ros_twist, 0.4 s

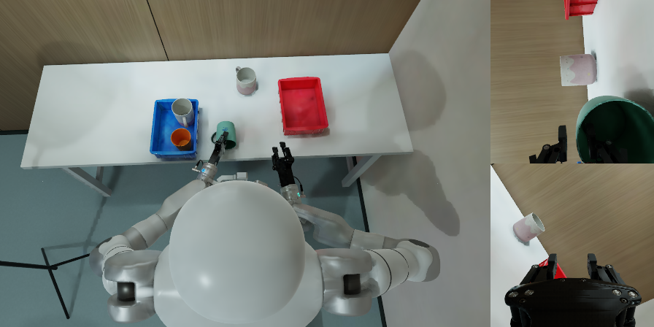R 422 -137 204, 98 17 5, 4 -50 86, 36. L 534 54 81, 92 -39 -4, -5 0 -100, 21. Camera -7 -14 1184, 36 -1 -93, -2 -100 0

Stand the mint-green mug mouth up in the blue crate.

right_twist: {linear: {x: 0.000, y: 0.000, z: 0.000}, angular: {x: 0.00, y: 0.00, z: 0.00}}
right_gripper: {position: 0.037}
left_twist: {linear: {x: 0.004, y: -0.001, z: 0.000}, angular: {x: 0.00, y: 0.00, z: 0.00}}
left_gripper: {position: 0.000}
